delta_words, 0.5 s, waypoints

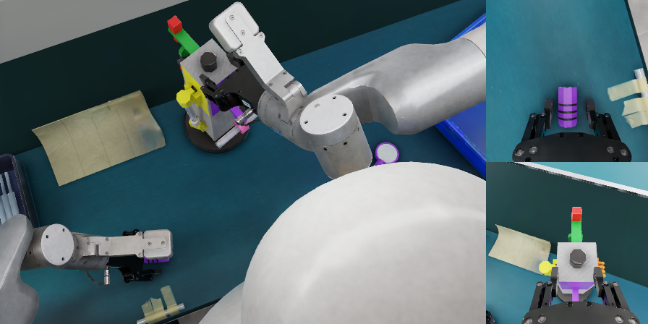R -30 730 336, -52 60 60, 75 0 66, 44. L -166 1016 100, 50 86 3, 7 -1 -100, 42. Camera 1034, 0 96 27, 100 0 0

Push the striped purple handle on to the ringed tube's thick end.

R right 0 tipaway 0 open 2 L left 3 away 2 tipaway 0 close 4
